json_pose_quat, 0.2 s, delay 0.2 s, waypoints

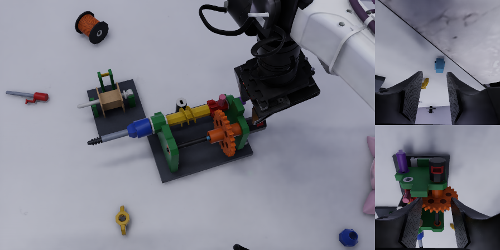R 333 -136 156, 8 -23 -97, -94 -33 0, 41. L 52 0 50, 12 12 -99, -80 60 -3, 35. Camera 3 12 706, 47 -5 -88, -1 -100 5
{"right": {"position": [0.333, -0.136, 0.156], "rotation": [0.069, 0.809, -0.575, 0.099], "gripper": 0.041}, "left": {"position": [0.052, 0.000, 0.050], "rotation": [0.081, -0.445, 0.892, 0.025], "gripper": 0.035}}

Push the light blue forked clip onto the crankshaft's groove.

{"right": {"position": [0.333, -0.137, 0.157], "rotation": [0.070, 0.807, -0.577, 0.102]}, "left": {"position": [0.056, 0.020, 0.057], "rotation": [0.116, -0.422, 0.897, 0.064]}}
